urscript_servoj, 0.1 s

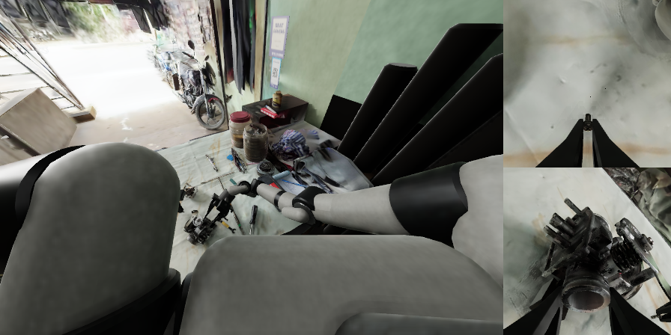R joints -17 -18 -32 -36 -38 -68 -77, 314 226 56, -65 61 -45, 34 76 55, 35. L joints -27 75 -54 -77 9 -26 -51, 371 377 22, 1 -47 -88, -100 -3 1, 7. Torso joints 709. Base. Camera 63 58 617, 70 -1 -72, 0 -100 1
servoj([-0.3024, -0.3160, -0.5637, -0.6328, -0.6660, -1.1953, -1.3466]) # right
rq_move(155) # right
servoj([-0.4746, 1.3014, -0.9488, -1.3431, 0.1568, -0.4574, -0.8961]) # left
rq_move(235) # left
set_torso([0.709])
set_base([0.000, 0.000, 0.0000])

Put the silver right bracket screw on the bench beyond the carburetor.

rq_move(180) # right
servoj([-0.4725, 1.2947, -0.9448, -1.3383, 0.1542, -0.4604, -0.8882]) # left
rq_move(255) # left
set_base([0.000, 0.000, -0.0001])
